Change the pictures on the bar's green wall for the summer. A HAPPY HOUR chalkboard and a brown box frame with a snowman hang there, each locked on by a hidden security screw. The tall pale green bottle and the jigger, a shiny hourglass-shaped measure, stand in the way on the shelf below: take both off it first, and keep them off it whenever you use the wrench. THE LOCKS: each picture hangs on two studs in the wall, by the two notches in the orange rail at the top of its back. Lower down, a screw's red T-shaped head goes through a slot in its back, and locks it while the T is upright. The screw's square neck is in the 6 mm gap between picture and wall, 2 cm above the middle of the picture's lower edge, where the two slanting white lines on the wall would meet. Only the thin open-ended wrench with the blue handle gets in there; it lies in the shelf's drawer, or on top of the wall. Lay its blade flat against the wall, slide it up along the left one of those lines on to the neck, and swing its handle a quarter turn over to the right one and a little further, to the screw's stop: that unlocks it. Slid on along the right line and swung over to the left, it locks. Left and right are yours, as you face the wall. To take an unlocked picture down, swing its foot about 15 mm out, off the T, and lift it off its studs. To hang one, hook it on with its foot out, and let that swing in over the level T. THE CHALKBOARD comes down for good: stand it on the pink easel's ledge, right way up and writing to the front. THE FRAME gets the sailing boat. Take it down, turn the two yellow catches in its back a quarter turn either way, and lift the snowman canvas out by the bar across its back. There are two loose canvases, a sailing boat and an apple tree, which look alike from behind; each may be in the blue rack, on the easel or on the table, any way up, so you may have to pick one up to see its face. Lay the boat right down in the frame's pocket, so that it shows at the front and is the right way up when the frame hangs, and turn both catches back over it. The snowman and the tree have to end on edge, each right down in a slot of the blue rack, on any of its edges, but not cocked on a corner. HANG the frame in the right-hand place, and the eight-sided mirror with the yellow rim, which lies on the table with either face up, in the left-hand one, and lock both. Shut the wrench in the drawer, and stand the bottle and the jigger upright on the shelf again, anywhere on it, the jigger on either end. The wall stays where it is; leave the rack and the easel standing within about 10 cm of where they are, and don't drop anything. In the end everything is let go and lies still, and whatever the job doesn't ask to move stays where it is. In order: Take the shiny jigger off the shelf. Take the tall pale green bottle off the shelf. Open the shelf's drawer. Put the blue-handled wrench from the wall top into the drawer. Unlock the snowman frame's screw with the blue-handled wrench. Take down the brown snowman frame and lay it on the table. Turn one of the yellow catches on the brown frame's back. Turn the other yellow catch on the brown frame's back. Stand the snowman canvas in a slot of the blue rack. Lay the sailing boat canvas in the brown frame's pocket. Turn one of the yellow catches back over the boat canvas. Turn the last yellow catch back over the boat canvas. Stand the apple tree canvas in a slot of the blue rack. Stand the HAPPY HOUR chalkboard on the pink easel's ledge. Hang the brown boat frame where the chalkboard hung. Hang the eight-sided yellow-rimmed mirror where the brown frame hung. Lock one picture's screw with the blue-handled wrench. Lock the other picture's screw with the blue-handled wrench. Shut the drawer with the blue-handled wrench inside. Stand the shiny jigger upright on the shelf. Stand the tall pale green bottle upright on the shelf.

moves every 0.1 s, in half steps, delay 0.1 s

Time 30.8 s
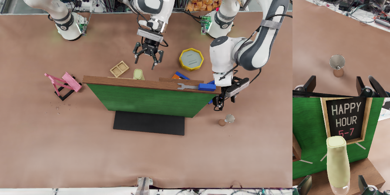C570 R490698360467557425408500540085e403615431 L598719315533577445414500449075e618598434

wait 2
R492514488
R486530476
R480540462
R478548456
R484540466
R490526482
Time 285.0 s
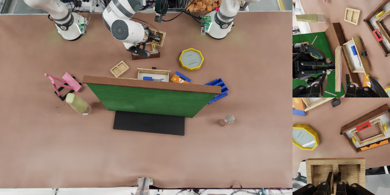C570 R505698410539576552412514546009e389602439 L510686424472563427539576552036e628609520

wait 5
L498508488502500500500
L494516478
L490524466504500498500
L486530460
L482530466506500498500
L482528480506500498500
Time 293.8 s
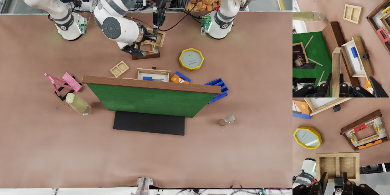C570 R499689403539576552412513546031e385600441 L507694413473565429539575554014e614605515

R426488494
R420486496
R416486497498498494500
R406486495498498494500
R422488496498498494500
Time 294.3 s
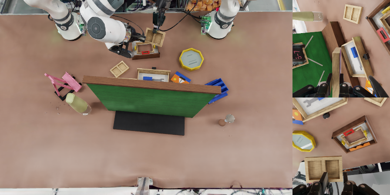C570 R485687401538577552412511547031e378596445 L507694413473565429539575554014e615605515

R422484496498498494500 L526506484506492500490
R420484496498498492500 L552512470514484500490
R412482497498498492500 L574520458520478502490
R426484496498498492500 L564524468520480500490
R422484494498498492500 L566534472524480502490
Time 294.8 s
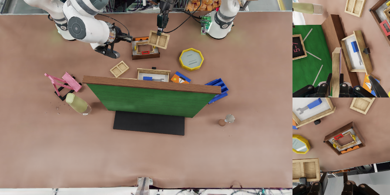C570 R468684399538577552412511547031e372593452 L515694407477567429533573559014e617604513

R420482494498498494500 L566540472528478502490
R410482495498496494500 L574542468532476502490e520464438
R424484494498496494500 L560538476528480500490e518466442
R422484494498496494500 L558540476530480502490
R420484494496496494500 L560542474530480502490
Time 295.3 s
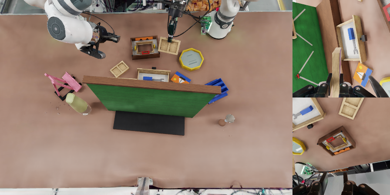C570 R454682398538576553412511547031e367591458 L528697400484575436524566571014e621600507

R410484493496496494500 L570540468530476502490
R426484492496498492500 L556536474526480500490
R424482492496498492500 L558536474528480500490
R420482494496498492500 L558536474528478502490
R412482495496496492500 L568536468530476502490
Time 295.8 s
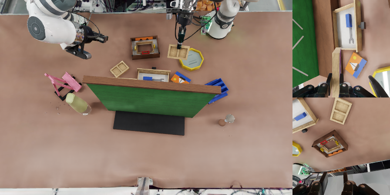C570 R440680396538576552413511547031e363591462 L540701393490582443514558580014e623597501

R428484494496496492500 L554532476526480502490e508480448
R426482494496496492500 L554534474528480502490e506480444
R424482492496496494500 L556534474528480504490
R414482493498496494500 L564536466530478502490
R430484492498496492500 L550530472526480502490
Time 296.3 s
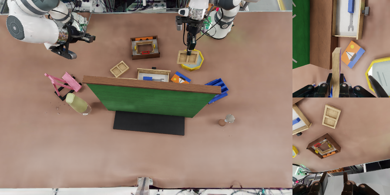C570 R425677395537577552412510547031e360590466 L553705386495588453502547588014e625595495

R428482492496496492500 L552530470526480502490
R424484492496496492500 L554528464528478504490
R414482493496496492500 L562526454530474504490
R430482492496496492500 L550522458524478502490
R458486494496496492500 L552522452526478502490
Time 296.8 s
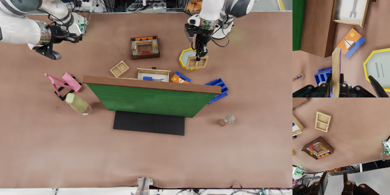C570 R409675393537576553412510547031e358590468 L566709380498594465490535593014e626593488

R484490498496496492500 L556524452526476502490e484486424
R498494500496496492500 L566526446530474502490e485486416
R502496500496494492500 L552524452526480502490
R502496498496494492500 L550526452526480502490
R502496498496494492500 L550526452526478504490
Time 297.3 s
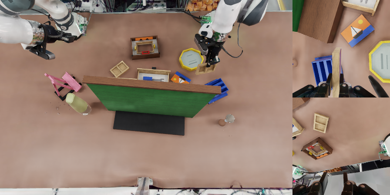C570 R405674393538576553413511548031e357590469 L579713372501597477477523595014e626591479

R502496498496496494500 L560528448528476504490
R502496500 L548522454524480502490
R504496500 L548524454522480502490
R506498500 L540526458522482502490
R504500500 L538528462522482504490
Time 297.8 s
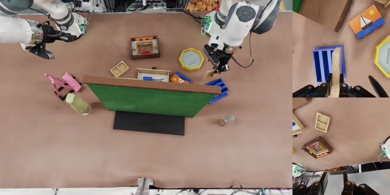C570 R405674392539576552412514545031e357590469 L590716366502599488466512593014e624590469

R504502500 L534526464520484504490
L524522470516488504490
L510524478512492502490
L502526484510494502490
L496526490508496502490
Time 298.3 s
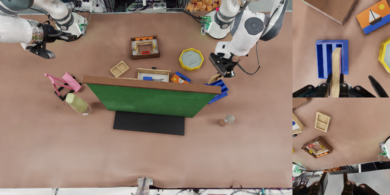C570 R405674393539576552412514545031e357590469 L596721362502600495460505591014e622590461

R502500498 L496526490508496504490
L496526486506496504490
L496526484504496504490
L496526484504496504490
L496522486504496504490
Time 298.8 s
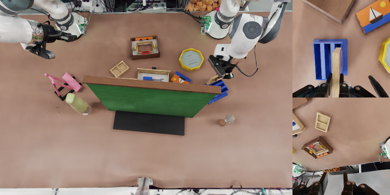C570 R405674393539576552412514545031e357590469 L596724362502600497459504591014e621591459

L496516486504496504490
L496512488504496504490
L496508488
L496508488
L496508486
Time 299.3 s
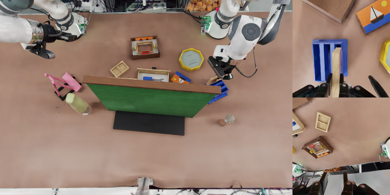C570 R406674393539576552412514545031e357590469 L596725362502600497459503591014e620591457

L498506488
L496506490
L494504496
L494502500
L498498504
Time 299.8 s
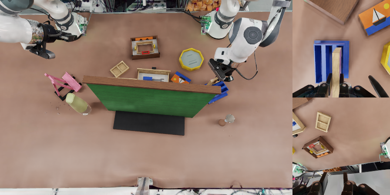C570 R406674393539576552412514545031e357590469 L596727360500600498458502591014e620591455

L500496504
L502496504
L502496504
L502496504
L502496504
L502496504
L502496504
L500496504
L500496502
L500494502
L500494502
L500494502
L500496502
hold
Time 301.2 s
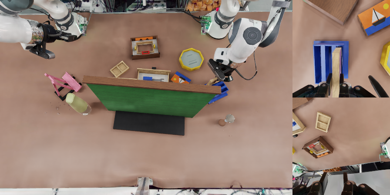C570 R406674393539576552412514545031e357590469 L596726360500600499458501591014e619591454

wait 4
L500506504
L500510504
L500514504
L500516504
L500516502
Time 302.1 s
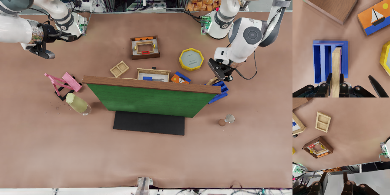C570 R406674393539576552412514545031e357590469 L596726360500600499458501591014e620591455

L498516500
L498516498
L498514496
L498514494
L498514492
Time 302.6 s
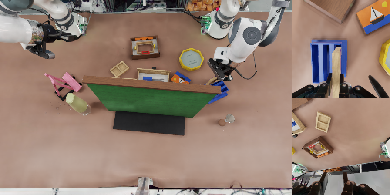C570 R406674393539576552412514545031e357590469 L596727362501600500458501591014e620591455

L496514492
L498516494
L498514496
L498514496
L498512494
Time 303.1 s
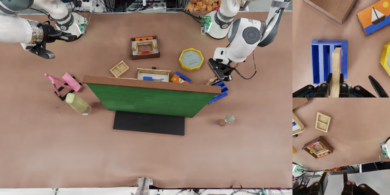C570 R406674393539576552412514545031e357590469 L596728361500600498458502591014e620591454

L498510494
L498510494
L498510494
L498510494
L498508494
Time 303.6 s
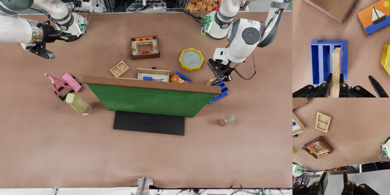C570 R406674393539576552412514545031e357590469 L596729361500600498458502591014e619592454

L498506496
L498502496
L498500494
L498498494
L498498494
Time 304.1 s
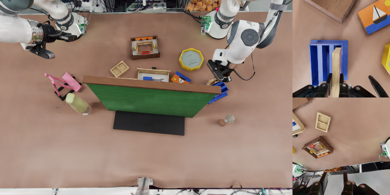C570 R406674393539576552412514545031e357590469 L596731361500600498458502591014e619592452

L498500496
L498500496
L498500496
hold
L498500496
L498502498
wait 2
L498502500
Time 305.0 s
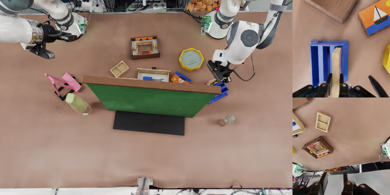C570 R406674393539576552412514545031e357590469 L596731361500600498458502591014e619592451

L498502500
L498504500
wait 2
L498508502
L498512500
L500518502
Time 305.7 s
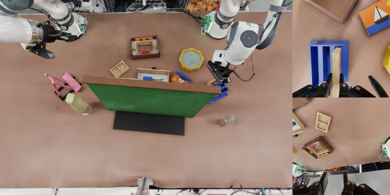C570 R406674393539576552412514545031e357590469 L596732360500600498457502591014e618592450

L500522502
L500520502
L500520504
L500520504
L500516504
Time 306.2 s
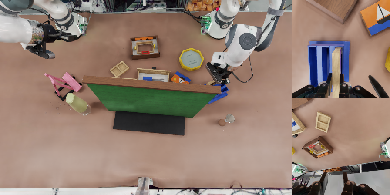C570 R406674393539576552412514545031e357590469 L596735360500600498457502590014e617593448

L500518504
L500518504
L500518506
L500518506
L500520506
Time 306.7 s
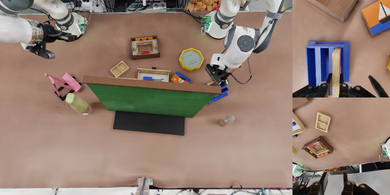C570 R406674393539576552412514545031e357590469 L596739360501600499457501590014e616594445

L500518506
L500518506
L500518506
L500516506
L500516506
